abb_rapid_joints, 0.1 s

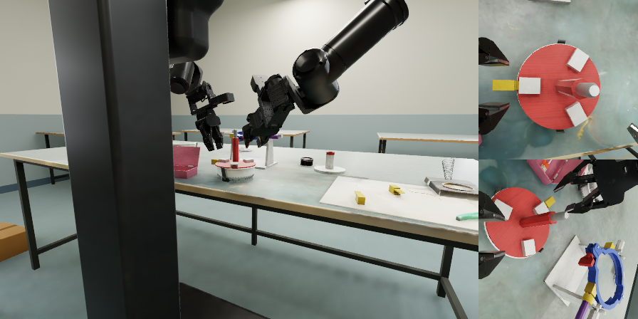R joints 103 -116 -21 -132 -46 -17 -42, 205 -133 130, 53 56 -63, 72 -69 -1, 35. L joints 155 140 107 -133 -15 75 -54, 257 45 100, 0 -32 -95, -100 5 -1, 44. Camera -479 -451 212, 87 47 -18, 47 -88 0
T_ROB_R: MoveAbsJ [103.3,-116.1,-20.6,-131.9,-46.5,-17.3,-41.6], vmax, fine, tool0;
T_ROB_R: g_MoveTo 35.1;
T_ROB_L: MoveAbsJ [154.8,140.3,106.8,-132.8,-15.5,75.3,-53.5], vmax, fine, tool0;
T_ROB_L: g_MoveTo 43.6;

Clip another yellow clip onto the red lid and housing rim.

T_ROB_R: MoveAbsJ [102.1,-108.5,-18.7,-131.8,-45.6,-17.4,-37.5], vmax, fine, tool0;
T_ROB_R: g_MoveTo 34.3;
T_ROB_L: MoveAbsJ [159.2,138.8,111.8,-133.8,-13.4,71.0,-51.6], vmax, fine, tool0;
T_ROB_L: g_MoveTo 44.5;
